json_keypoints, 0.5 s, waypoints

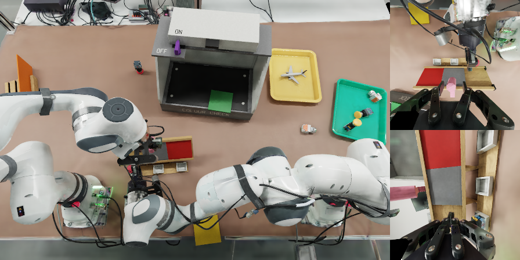R 109 279 106, 86 20 -47, -47 -2 -88, 0. L 139 212 220, -1 -1 -100, -7 100 -1, 52. Camera -88 16 1042, 35 1 -94, 0 -100 -1
{"right": {"points": [5.6, 255.0, 162.1, 113.6, 279.6, 114.9, 104.1, 279.2, 97.3]}, "left": {"points": [140.8, 212.7, 340.2, 136.6, 247.8, 220.0, 141.9, 175.9, 220.4]}}

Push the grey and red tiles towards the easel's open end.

{"right": {"points": [5.6, 255.0, 162.4, 113.6, 279.4, 114.9, 104.1, 279.1, 97.3]}, "left": {"points": [146.6, 208.2, 329.4, 143.3, 243.7, 209.3, 149.2, 171.9, 209.5]}}
